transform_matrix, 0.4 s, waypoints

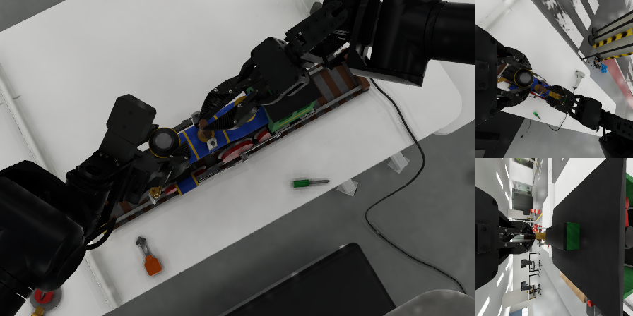R 453 -58 210, 0 87 -48, -100 0 0, 12. L 462 15 202, 28 -51 -81, -88 -48 0, 49. Camera 216 34 1101, 18 -11 -98, -52 -86 0
right matrix: 0.003 -1.000 0.002 0.453 -0.484 0.001 0.875 -0.058 -0.875 -0.003 -0.484 0.210; gripper: 0.012
left matrix: 0.391 -0.878 0.277 0.462 -0.715 -0.479 -0.510 0.015 0.580 0.001 -0.815 0.202; gripper: 0.049

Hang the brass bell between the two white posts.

right matrix: -0.001 -1.000 0.022 0.458 -0.486 0.020 0.874 -0.060 -0.874 -0.010 -0.486 0.210; gripper: 0.009
left matrix: 0.391 -0.877 0.280 0.462 -0.715 -0.481 -0.507 0.015 0.579 -0.002 -0.815 0.202; gripper: 0.006
